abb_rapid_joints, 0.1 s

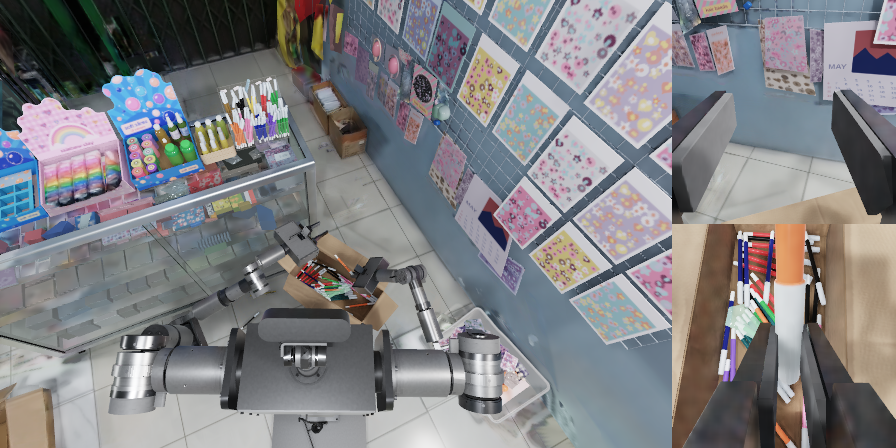R joints 112 -76 -109 -85 45 74 -42, 439 -142 -314, 31 52 -79, 85 -52 -1, 8. L joints -102 -84 152 -115 11 42 -24, 512 -6 -46, 63 -74 -25, -76 -65 0, 38. Camera -100 -39 1101, 48 -2 -88, 1 -100 2
T_ROB_R: MoveAbsJ [112.4,-76.1,-109.1,-84.9,44.9,73.8,-41.9], vmax, fine, tool0;
T_ROB_R: g_MoveTo 7.8;
T_ROB_L: MoveAbsJ [-101.9,-83.7,152.1,-114.9,11.4,42.5,-24.2], vmax, fine, tool0;
T_ROB_L: g_MoveTo 38.0;

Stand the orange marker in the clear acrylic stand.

T_ROB_R: MoveAbsJ [111.1,-77.4,-104.6,-81.0,55.9,65.4,-52.4], vmax, fine, tool0;
T_ROB_R: g_MoveTo 0.0;
T_ROB_L: MoveAbsJ [-101.9,-84.0,151.9,-115.2,11.5,43.1,-24.5], vmax, fine, tool0;
T_ROB_L: g_MoveTo 38.3;
